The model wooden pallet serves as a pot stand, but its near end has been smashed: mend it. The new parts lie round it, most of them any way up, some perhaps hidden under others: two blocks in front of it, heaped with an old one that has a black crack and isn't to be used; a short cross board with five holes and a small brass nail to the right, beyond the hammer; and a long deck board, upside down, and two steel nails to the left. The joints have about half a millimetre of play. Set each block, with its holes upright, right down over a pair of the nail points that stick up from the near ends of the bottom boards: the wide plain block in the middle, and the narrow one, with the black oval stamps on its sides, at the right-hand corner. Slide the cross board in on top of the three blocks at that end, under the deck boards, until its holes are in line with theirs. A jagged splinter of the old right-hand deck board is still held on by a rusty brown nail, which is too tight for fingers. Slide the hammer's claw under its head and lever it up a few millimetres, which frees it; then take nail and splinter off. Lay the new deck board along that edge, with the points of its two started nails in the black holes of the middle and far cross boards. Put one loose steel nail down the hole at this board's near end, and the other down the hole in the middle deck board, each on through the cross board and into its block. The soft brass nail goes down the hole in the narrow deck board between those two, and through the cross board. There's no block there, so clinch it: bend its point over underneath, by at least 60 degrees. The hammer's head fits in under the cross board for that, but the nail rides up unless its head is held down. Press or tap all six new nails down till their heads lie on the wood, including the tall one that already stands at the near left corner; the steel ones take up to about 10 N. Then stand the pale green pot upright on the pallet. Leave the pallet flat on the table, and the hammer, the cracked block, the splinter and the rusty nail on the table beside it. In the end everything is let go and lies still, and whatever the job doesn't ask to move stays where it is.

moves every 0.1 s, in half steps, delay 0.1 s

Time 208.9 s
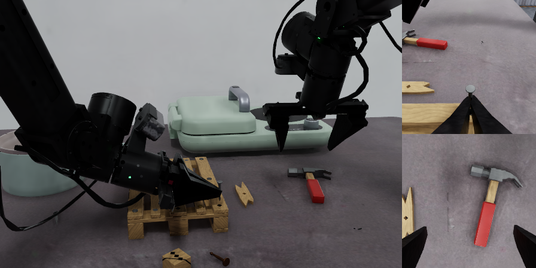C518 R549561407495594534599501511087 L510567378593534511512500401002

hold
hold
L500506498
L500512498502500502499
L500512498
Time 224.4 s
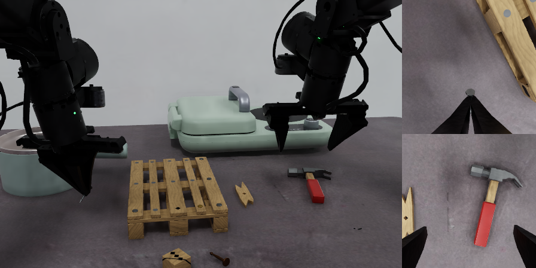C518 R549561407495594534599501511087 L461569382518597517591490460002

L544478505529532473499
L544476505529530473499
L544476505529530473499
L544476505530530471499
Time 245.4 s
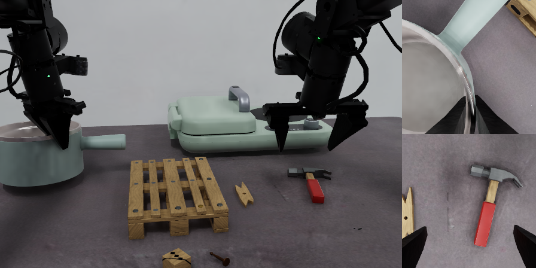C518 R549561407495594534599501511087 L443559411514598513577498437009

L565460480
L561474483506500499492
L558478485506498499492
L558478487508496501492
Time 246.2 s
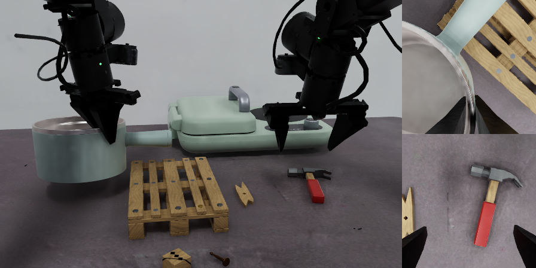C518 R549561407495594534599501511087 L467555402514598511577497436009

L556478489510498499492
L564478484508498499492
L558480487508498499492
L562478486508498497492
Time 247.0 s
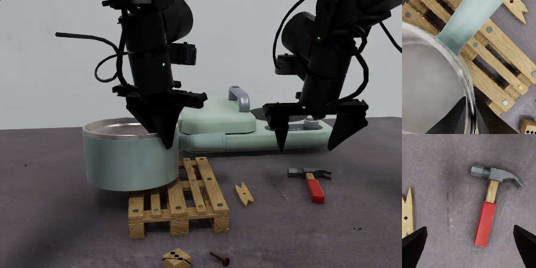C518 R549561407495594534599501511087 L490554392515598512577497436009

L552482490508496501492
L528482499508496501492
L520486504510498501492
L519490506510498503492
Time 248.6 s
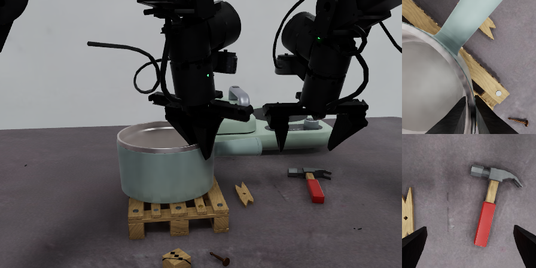C518 R549561407495594534599501511087 L504556388514598516577499437009

L499504506
L499504506
L499504506
L499504506
L499504506
L499504506502500500524
L500504504502500500524
L498502502500500500517
L498494498
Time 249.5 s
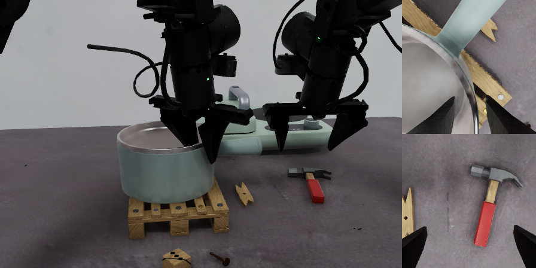C518 R549561407495594534599501511087 L504558388514598516577499437030

L498494498
L500494498
L500496498
hold
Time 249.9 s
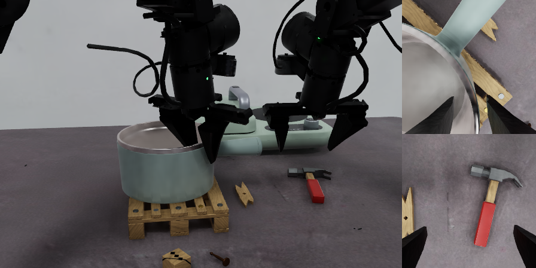C518 R549561407495594534599501511087 L504557388514598516577499437031

hold
L497478496
L493458491
L488444482500500500510
L481442475500500500510
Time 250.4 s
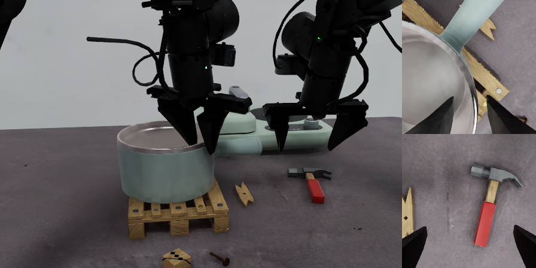C518 R549561407495594534599501511087 L504552388514598517577499437033

L477462471500500502524
L477480471498500502520
L481494473498500502510
L484498480
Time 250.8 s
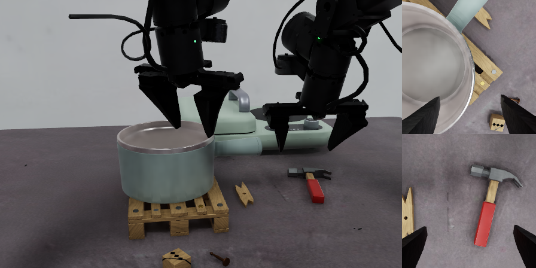C518 R549561407495594534599501511087 L500545383514598516577499437059

L490496485
L491496489
L491496489
L493496491
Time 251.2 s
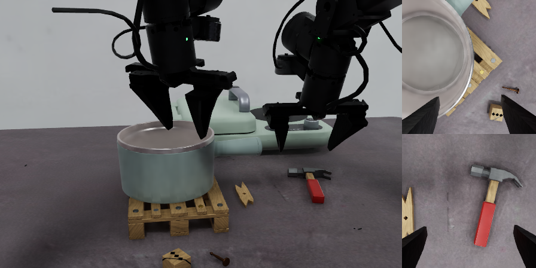C518 R549561407495594534599501511087 L498544379514598516577499437059

L493496491
L495498493
hold
hold
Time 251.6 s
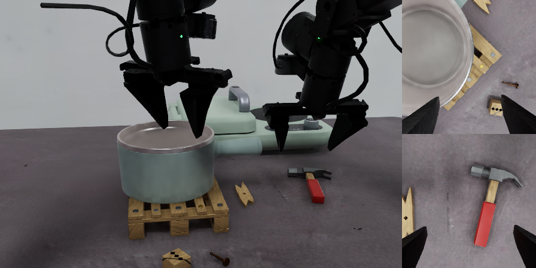C518 R549561407495594534599501511087 L496543377514598516577499437059

hold
hold
hold
hold
hold
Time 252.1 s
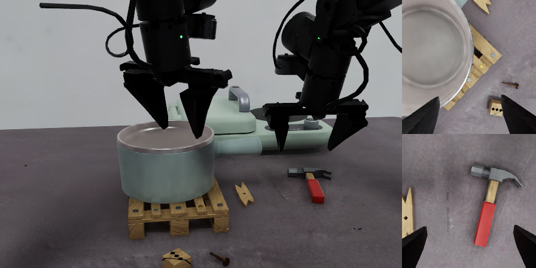C518 R549561407495594534599501511087 L496543378514598516577499437059

hold
hold
hold
hold
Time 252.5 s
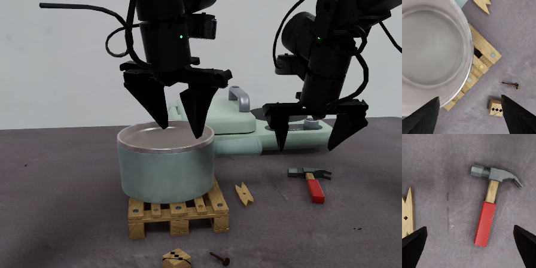C518 R549561407495594534599501511087 L496543378514598516577499437059

hold
hold
hold
hold
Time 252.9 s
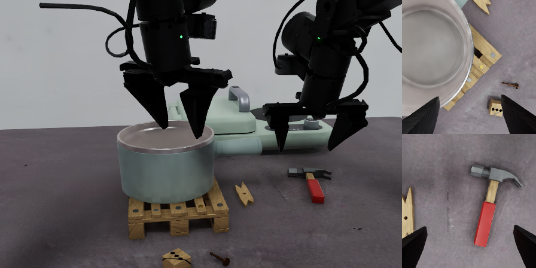C518 R549561407495594534599501511087 L496543378514598516577499437059

done
